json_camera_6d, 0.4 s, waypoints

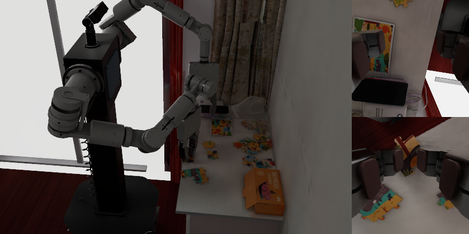R 63 206 1957, 0 82 58, 58 -47 66, 34. L 141 -21 2090, 0 92 39, -100 1 -3, 102. Camera 1284, 0 -83 -56
{"right": {"position": [0.063, 0.206, 1.957], "rotation": [-0.811, -0.340, 0.475, 0.585, -0.468, 0.663], "gripper": 0.034}, "left": {"position": [0.141, -0.021, 2.090], "rotation": [0.030, 0.388, -0.921, -1.000, 0.010, -0.029], "gripper": 0.102}}

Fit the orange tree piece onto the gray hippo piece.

{"right": {"position": [0.052, 0.205, 1.958], "rotation": [-0.785, -0.358, 0.505, 0.620, -0.454, 0.640], "gripper": 0.034}, "left": {"position": [0.143, -0.021, 2.088], "rotation": [0.028, 0.386, -0.922, -1.000, 0.012, -0.026], "gripper": 0.101}}
